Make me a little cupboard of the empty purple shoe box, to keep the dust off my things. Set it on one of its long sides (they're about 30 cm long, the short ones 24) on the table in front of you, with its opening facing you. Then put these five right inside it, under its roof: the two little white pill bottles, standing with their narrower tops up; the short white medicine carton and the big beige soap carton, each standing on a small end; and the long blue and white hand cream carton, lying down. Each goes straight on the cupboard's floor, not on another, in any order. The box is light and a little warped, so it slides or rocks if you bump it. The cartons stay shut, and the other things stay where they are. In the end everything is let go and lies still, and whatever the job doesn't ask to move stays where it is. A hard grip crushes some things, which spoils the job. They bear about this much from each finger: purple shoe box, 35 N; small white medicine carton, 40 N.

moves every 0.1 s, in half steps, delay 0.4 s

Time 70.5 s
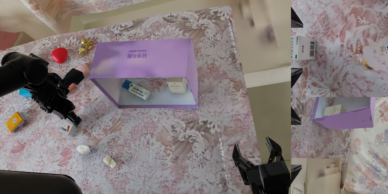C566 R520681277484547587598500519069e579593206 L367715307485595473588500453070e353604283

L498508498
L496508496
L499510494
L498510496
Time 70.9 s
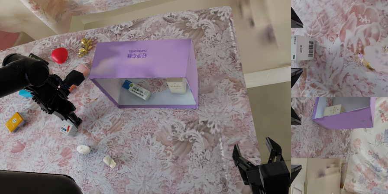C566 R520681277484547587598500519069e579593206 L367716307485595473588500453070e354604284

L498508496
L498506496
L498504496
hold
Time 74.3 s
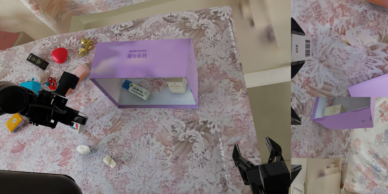C566 R520681277484547587598500519069e579593206 L381707308501600509591503459040e333598267

L531496495515496494490
L533496496515496494490
L531496495515496496490
L523496497510498497490
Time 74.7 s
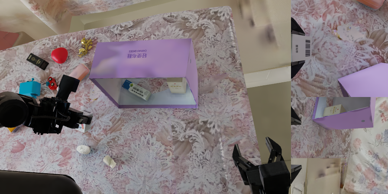C566 R520681277484547587598500519069e579593206 L387707308505597522592503462040e330600263

L523496495511498495490
L524496499515496496490
L529498493515498496490
L531498492512498497490
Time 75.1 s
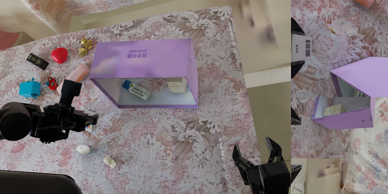C566 R520681277484547587598500519069e579593206 L393706308508594532594504465040e329602260

L529498491510498497490
L531496493513498495490
L531496493512496497490
L533498492512496497490
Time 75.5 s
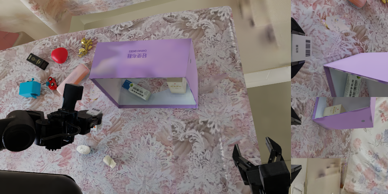C566 R520681277484547587598500519069e579593206 L397704309509590543595506468040e329604259

L535496494513498495490
L533498492513498495490
L523500493508498499490e507522495
L523502493506498499490
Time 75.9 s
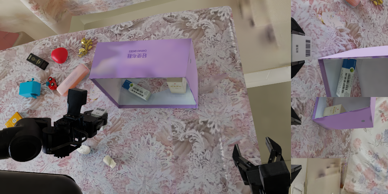C566 R520681277484547587598500519069e579593206 L403703309509585552596507472040e331607259

L528496499511496495490
L532496498513496495490
L530498497512498497490
L532500498512498497490
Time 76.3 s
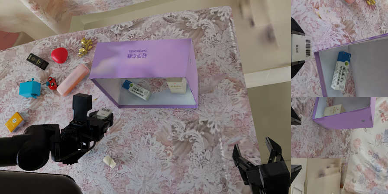C566 R520681277484547587598500519069e579593206 L408703308509581559596508475040e333612259

L523502497508498497490
L525502497508498497490
L524502501512496497490
L532502500512498497490
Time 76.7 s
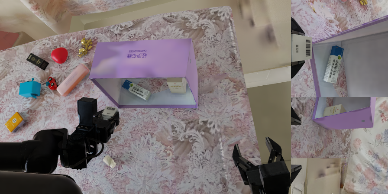C566 R520681277484547587598500519069e579593206 L414701309509574566597508478040e336616259

L530504497510498497490
L530502499513498495490e523534491
L524504499510498497490e519530488
L524506501508496497490
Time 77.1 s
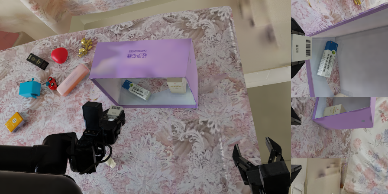C566 R520681277484547587598500519069e579593206 L419701309509568573598507481040e339621260

L530502505511498495490
L532502506513498495490
L530504505512498497490
L530504503510498497490
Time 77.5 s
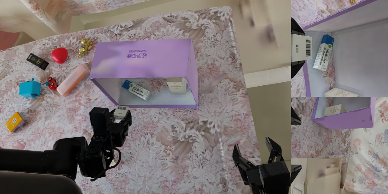C566 R520681277484547587598500519069e579593206 L424701309509562578598507483040e344627259

L530504503511498495490e526532485
L520502502506498497490e514522483
L518506502506498497490
L523504507510500497490
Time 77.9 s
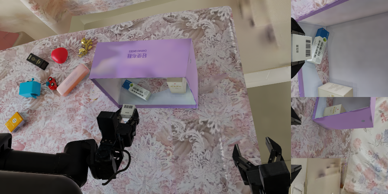C566 R520681277484547587598500519069e579593206 L430701310509555583599506485040e349632259

L526506505510500497490
L524504505508498497490
L522504505508498497490
L520502504508500497490e518522480
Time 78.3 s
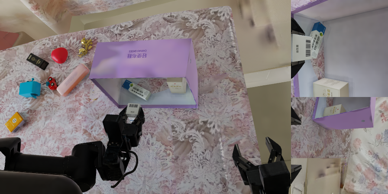C566 R520681277484547587598500519069e579593206 L435702311510549587599504486040e353637257

L516504504506500497490e515520478
L514506502504498496490
L516504504504498498490
L512500503
